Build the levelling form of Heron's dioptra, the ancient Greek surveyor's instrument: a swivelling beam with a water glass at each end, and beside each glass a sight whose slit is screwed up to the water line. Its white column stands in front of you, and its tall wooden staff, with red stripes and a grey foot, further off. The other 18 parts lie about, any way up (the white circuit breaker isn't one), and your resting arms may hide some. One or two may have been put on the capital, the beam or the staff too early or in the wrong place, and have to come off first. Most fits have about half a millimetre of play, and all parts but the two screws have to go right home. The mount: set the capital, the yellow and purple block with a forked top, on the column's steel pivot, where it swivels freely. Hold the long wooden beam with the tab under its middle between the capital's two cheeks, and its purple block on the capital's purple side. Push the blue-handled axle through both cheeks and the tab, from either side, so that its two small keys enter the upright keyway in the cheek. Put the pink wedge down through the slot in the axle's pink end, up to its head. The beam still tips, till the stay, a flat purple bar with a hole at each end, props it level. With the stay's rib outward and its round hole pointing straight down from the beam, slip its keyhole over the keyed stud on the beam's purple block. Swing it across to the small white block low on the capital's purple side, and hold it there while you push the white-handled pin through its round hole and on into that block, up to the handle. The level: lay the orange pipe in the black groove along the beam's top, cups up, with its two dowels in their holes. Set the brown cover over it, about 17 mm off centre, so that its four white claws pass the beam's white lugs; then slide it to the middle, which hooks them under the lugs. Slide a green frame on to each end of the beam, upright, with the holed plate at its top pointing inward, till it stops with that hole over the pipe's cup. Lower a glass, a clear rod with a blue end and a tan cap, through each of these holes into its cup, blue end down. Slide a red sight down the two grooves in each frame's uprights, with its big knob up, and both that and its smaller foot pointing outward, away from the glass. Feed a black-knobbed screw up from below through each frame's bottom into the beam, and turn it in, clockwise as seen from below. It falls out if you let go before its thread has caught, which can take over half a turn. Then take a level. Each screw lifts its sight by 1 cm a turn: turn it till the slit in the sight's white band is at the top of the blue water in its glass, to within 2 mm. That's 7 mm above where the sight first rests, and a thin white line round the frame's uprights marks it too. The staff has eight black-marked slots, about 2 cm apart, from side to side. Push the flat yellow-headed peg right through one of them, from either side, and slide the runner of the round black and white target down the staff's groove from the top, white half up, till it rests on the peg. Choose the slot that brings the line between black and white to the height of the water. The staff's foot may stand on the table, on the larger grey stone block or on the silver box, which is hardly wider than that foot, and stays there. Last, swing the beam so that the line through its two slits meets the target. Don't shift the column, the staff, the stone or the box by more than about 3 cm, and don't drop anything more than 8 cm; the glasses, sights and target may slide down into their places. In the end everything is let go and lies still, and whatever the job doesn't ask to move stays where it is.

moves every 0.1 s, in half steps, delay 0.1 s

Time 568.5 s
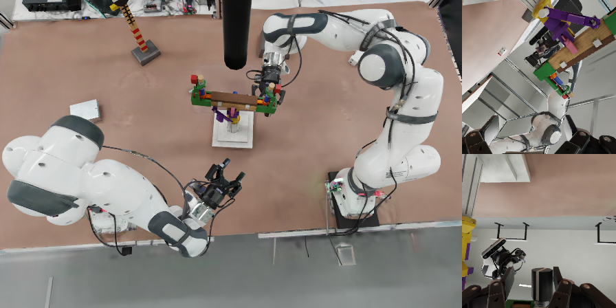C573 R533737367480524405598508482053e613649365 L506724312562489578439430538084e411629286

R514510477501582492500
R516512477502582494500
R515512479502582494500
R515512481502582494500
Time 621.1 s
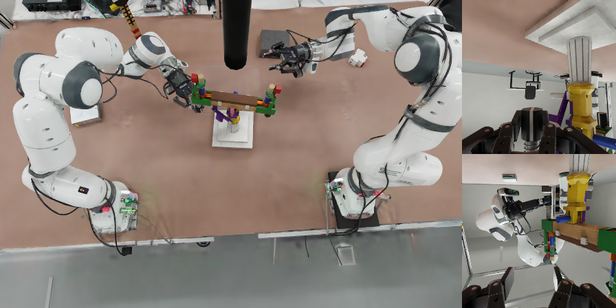C573 R533716412408485463537503407054e634641361 L467742374559529424578503562028e388644345

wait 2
L500498500
L500496500
L500494500
L502490500498502498490
L502488500
L502486500
L502486500
L500484502
L500484500
L500486500
L500488500
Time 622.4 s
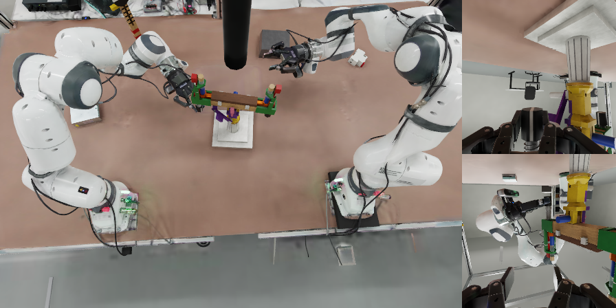C573 R533716412408485463537503407054e634641361 L467742374559529425578503562028e388644344

L500488500
L500490500
L500490500
L500490500
L500492502
L500494504
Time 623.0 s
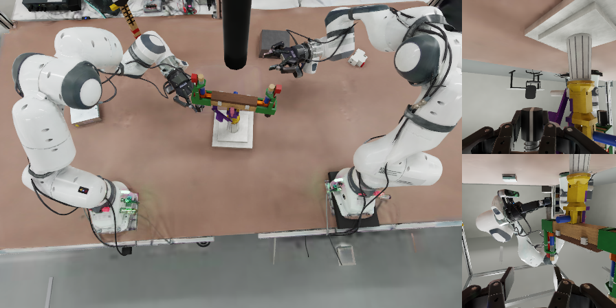C573 R533716412408485463537503407054e634641361 L467741373559528424579503562028e388644344

L500498504
hold
hold
hold
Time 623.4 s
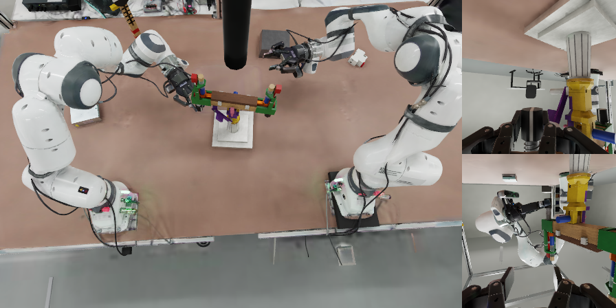C573 R533716412408485463537503407054e634641361 L467740374559528424579503562028e388644344

hold
L498500500
hold
L500496500
L500492500
L502486500
L502482500
L502480498502502500490
L500478498502506500490
